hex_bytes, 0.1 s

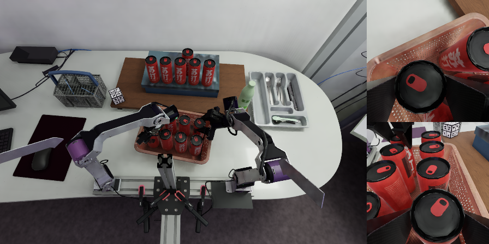R 75 814 420, -74 65 20, 27 0 96, 55. L -152 812 376, -26 94 21, 63 0 78, 55. Camera 940, 0 88 47, 100 0 0

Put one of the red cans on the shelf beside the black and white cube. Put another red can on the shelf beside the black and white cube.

89D80C7787F07F580CD768377E174F7F47EB848D84
